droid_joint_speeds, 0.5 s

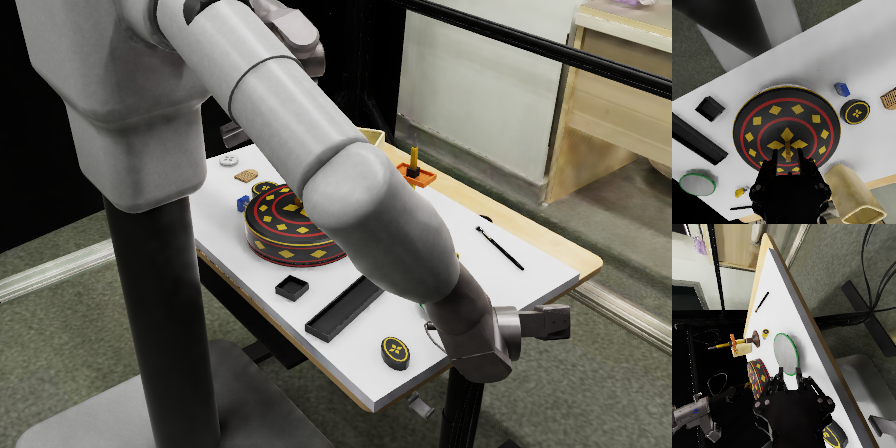R joints -9 73 -42 -75 121 27 34, 321 -367 50, 54 65 -54, -35 -41 -84, 21. L joints -84 14 119 -97 24 -23 -58, 299 12 92, 0 1 -100, 38 93 1, 35. Camera -359 -932 783, 51 66 -55, 79 -61 0

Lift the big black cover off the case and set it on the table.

[0.00, 0.00, 0.00, 0.00, 0.00, 0.00, 0.00, 0.69, 0.01, 0.00, 0.00, 0.00, 0.02, 0.01, 0.01, 1.00]
